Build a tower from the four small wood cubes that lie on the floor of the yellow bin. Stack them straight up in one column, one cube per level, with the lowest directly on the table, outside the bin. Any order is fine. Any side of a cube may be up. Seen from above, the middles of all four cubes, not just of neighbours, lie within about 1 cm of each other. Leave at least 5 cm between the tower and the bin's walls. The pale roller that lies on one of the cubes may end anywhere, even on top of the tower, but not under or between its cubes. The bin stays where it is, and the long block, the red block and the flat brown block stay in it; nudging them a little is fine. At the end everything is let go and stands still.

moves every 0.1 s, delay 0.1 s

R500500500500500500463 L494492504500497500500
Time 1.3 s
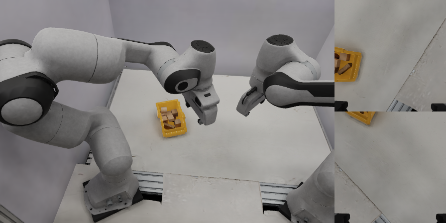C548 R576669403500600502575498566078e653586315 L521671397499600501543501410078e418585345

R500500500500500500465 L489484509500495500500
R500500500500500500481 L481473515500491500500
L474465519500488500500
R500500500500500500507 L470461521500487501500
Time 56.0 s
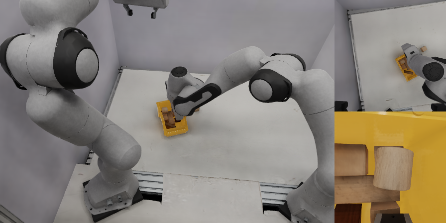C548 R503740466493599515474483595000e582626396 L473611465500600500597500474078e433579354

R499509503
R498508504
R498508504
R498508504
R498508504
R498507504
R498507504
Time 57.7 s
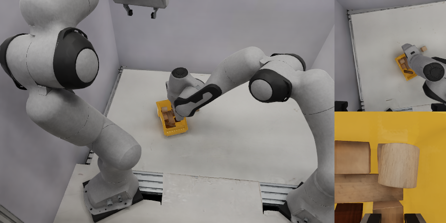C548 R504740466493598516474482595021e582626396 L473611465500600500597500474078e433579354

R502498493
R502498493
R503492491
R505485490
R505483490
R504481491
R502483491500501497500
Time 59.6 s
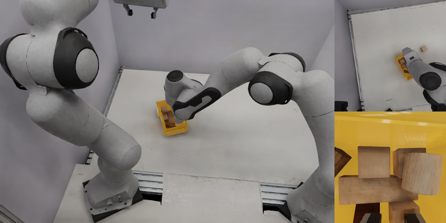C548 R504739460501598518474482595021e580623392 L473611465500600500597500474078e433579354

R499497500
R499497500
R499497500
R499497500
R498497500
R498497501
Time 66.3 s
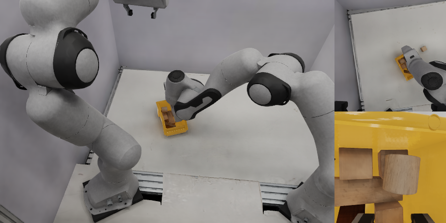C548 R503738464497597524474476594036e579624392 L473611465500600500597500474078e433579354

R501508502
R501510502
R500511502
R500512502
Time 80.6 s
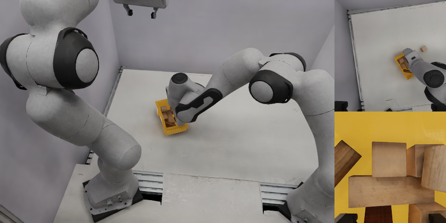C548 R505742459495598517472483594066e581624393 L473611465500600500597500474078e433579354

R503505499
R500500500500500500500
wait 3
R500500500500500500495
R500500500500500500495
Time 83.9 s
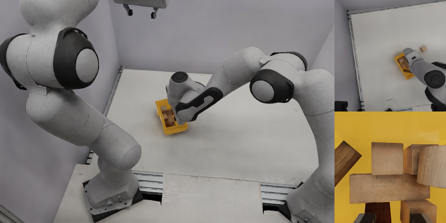C548 R505741460495598517472482594031e581623393 L473611465500600500597500474078e433579354

R494488507499499500500
R494489507
R494489507
R494491507
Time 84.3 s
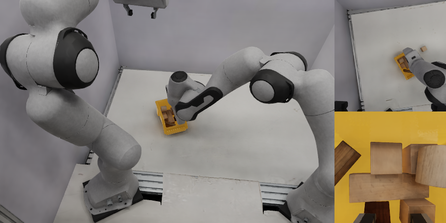C548 R505740460496598517472483594031e581623393 L473611465500600500597500474078e433579354

R495495506
R497500504
R498504502
R498504501
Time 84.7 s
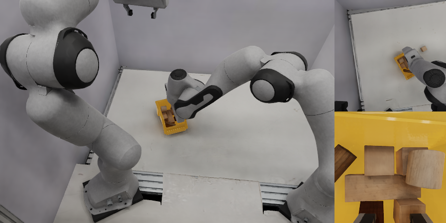C548 R504739461496598517471482594031e582623393 L473611465500600500597500474078e433579354

R497503501
R497502502
R496501502
R496500502
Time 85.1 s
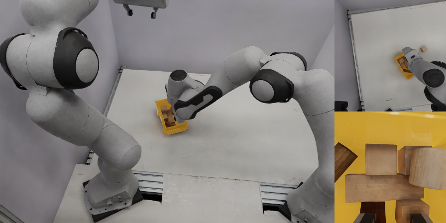C548 R504740461496599517471483594031e582623393 L473611465500600500597500474078e433579354

R497500502
R498500501
hold
hold
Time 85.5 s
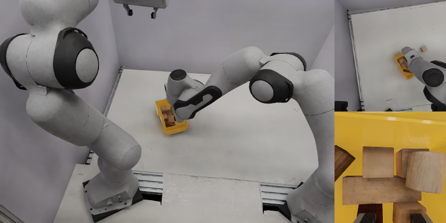C548 R503740462495598517471483594031e581624394 L473611465500600500597500474078e433579354

hold
hold
hold
R501501501500501501530
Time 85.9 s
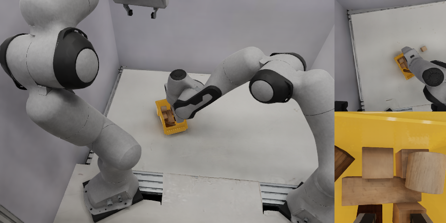C548 R503740462495599516471483594031e581624394 L473611465500600500597500474078e433579354

R501503502500501502530
R501504502500500502519
R501505501
R500506501
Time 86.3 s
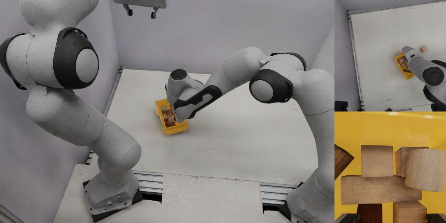C548 R504740462495599516472484594061e582624394 L473611465500600500597500474078e433579354

R498506501
R498505501
R497505501
R498505500
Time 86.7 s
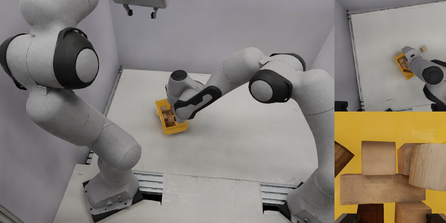C548 R504742462495599515471484595061e582625395 L473611465500600500597500474078e433579354

R499505499
R500506499
R501507498
R501507498
R501507498
R502506498
R502506498
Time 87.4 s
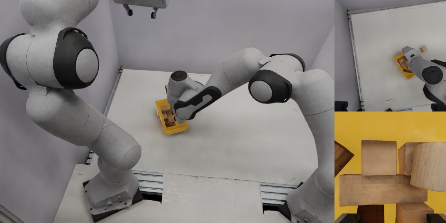C548 R504742462495599515471484594061e582625395 L473611465500600500597500474078e433579354

R502506497
R500500500500500500500
hold
hold
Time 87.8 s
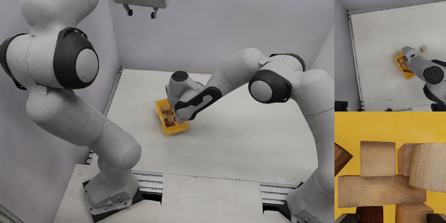C548 R504742462493599516472483594061e582625395 L473611465500600500597500474078e433579354

hold
R500500500500500500495
R500500500500500500495
R500500500500500500494
R501500499500500500494
R501500499500500500495
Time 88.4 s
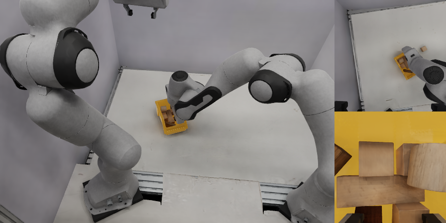C548 R504742462493598516472483594052e582625395 L473611465500600500597500474078e433579354

R501500499500500500494
R501500498500500500494
R501500498500500500494
R501499498500500499494
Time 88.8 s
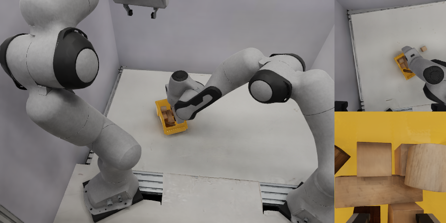C548 R503742462493598516472482594037e582625395 L473611465500600500597500474078e433579354

R502500497499500499494
R502500498499500499494
R502500498499500499494
R502501497499500499494
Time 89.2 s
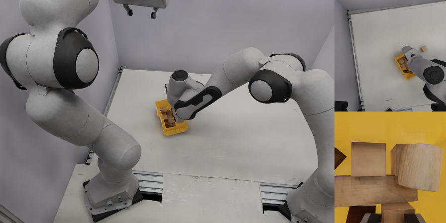C548 R503742462492598516472482594023e582625395 L473611465500600500597500474078e433579354

R502500498499500499494
R503500498499500499494
R503501497499500499495
R503501498499500499494
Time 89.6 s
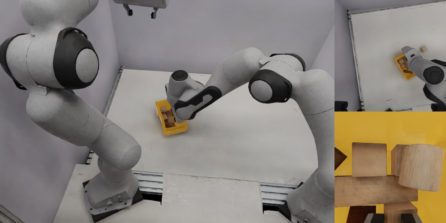C548 R503741462492598516472482594014e582625395 L473611465500600500597500474078e433579354

R503501498499500499495
R503502498
R503502498
R503501498
R502501497
R502501495
R502501494
R502501492
R503501491
R503501490
R504501488
R504501487
R504501487
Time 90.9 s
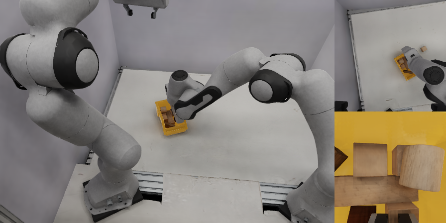C548 R503741462492598516471483594009e582625395 L473611465500600500597500474078e433579354

R504502488
R504502489
R503502490
R503502491
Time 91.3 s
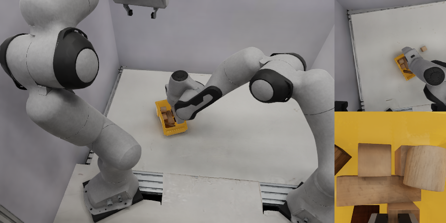C548 R503741461493598516471483594009e582624394 L473611465500600500597500474078e433579354

R503502491
R503502491
R503502491
R504502489500501499507
R504502488500501499507
R505502486500501500505
R505501486
R505501486
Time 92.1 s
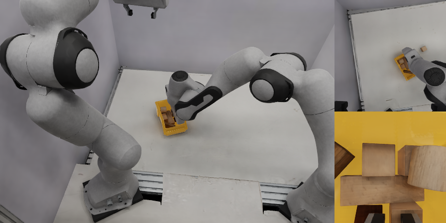C548 R504741460493599515471483594014e582624394 L473611465500600500597500474078e433579354

R504501485
R504501485
R504501485
R503501487
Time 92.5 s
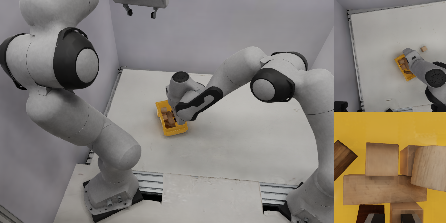C548 R504741459493599515470484594014e582623394 L473611465500600500597500474078e433579354

R503501489
R502501490
R502501491
R502501491
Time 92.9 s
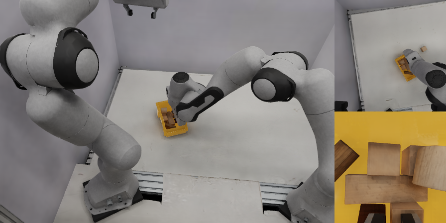C548 R505741458493599515470484594014e582622393 L473611465500600500597500474078e433579354

R502501492
R502501492
R502501492
R502493495501501500500
R503485497500500500500
R503481497
R504477497
R500478502501501498500
R497480507503503496500
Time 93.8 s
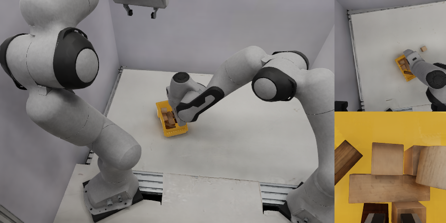C548 R505741457493599514470485594014e583621393 L473611465500600500597500474078e433579354

R494483510504503495500
R491486513505504494500
R489488515505505494500
R489489514506504496500
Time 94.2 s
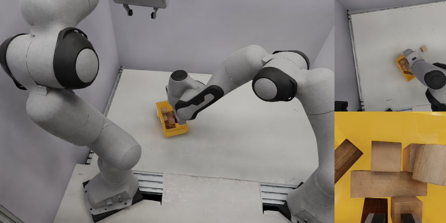C548 R506739457498599514470486594014e582621392 L473611465500600500597500474078e433579354

R489491514506504497500
R490493513506504498500
R492493512505503498500
R492492511505503498500
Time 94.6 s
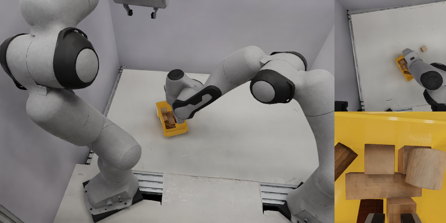C548 R505739458500599514471486595014e581622392 L473611465500600500597500474078e433579354

R493493511505503499500
R493494510505502499500
R493496510505502499500
R493498510505502499500
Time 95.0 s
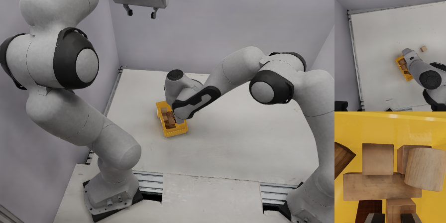C548 R505739459501599514471487595014e580623392 L473611465500600500597500474078e433579354

R492496510505502499500
R492494510505502499500
R492492510506502499500
R492491510506502500500
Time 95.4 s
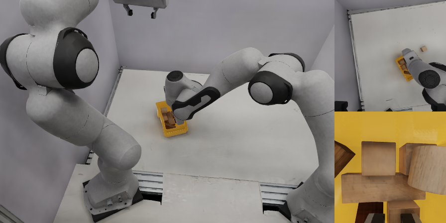C548 R505741458501599514471487595014e580623392 L473611465500600500597500474078e433579354

R493490510506502500500
R493490510505502500500
R493491509505502500500
R495494506503501500500
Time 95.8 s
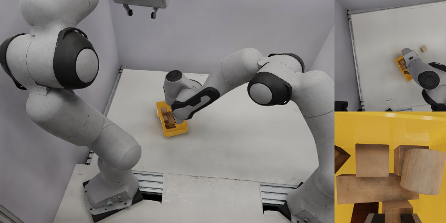C548 R504740460502599516472485595014e580624392 L473611465500600500597500474078e433579354

R498498503
hold
R502502500
R502502500
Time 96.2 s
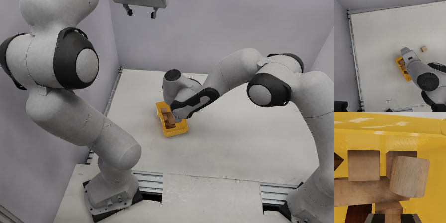C548 R502738461502598519473482595014e579624391 L473611465500600500597500474078e433579354

hold
hold
hold
hold
R500499500500500500527
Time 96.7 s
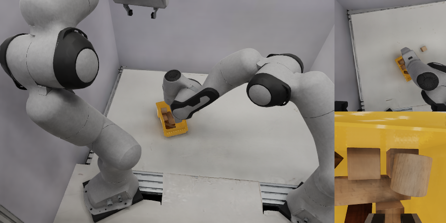C548 R503739461502598519473483595014e579624391 L473611465500600500597500474078e433579354

R500499500500500500527
R500499500500500500517
hold
hold
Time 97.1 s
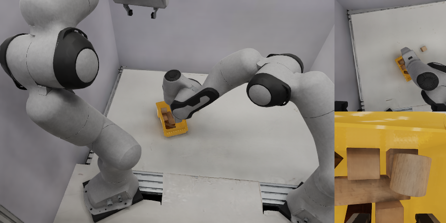C548 R503739461502598519473483595042e579624391 L473611465500600500597500474078e433579354

hold
R501502499
R502504499
R502506499
R502507499
R501508500
R501509500
R501509501
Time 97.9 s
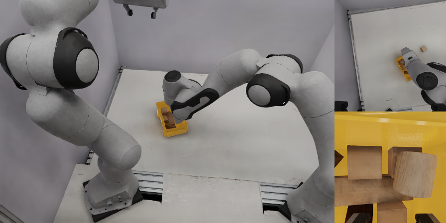C548 R503740461503598518473483595042e579625391 L473611465500600500597500474078e433579354

R500509501
R500509501
R499508502
R499507502
